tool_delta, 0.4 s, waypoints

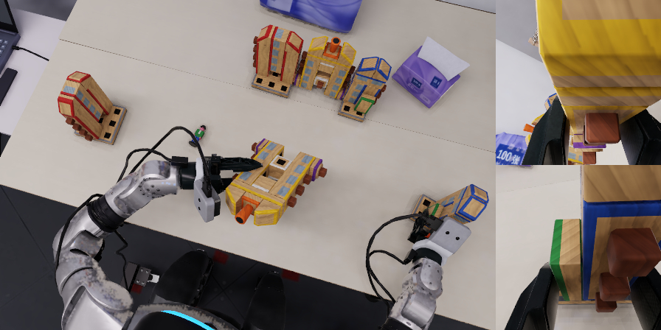R 399 801 121, 48 46 74, 84 -1 -54, 47. L 14 652 181, 100 7 5, -4 84 -54, 31. Camera 857, 0 96 29, 100 0 0

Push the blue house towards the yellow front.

R509499500500503500456 L501502499500500500469
